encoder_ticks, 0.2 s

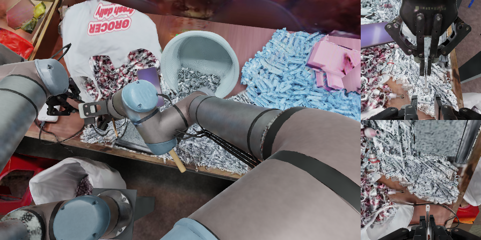R joints 126 -73 124 -175 -63 -34, 324 298 117, 13 66 -74, -98 19 0, 8. L joints 101 -98 125 -108 -110 -66, 337 362 142, -7 -35 -93, -98 19 0, 28. Camera 73 -9 753, 35 4 -94, 4 -100 -3
3480,1223,3462,60,1331,1659,8,3201,936,3469,815,799,1302,28

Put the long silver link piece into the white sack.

3480,1223,3462,60,1331,1659,0,3169,923,3504,782,794,1269,27
